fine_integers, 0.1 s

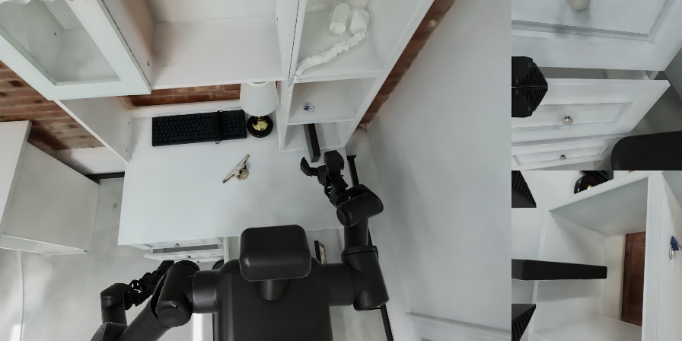R 483 -236 131, 81 12 -57, 14 -99 -1, 108. L 132 450 -219, 61 -33 -72, -76 0 -64, 0. Camera 15 25 1199, 37 -1 -93, -7 -100 -2
48320,-23631,13053,-27159,-1870,-14111,10780,13219,44957,-21923,-17824,20243,-10109,0

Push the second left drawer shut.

48320,-23631,13053,-27159,-1870,-14111,10780,13124,44797,-25510,-18102,20137,-9529,0
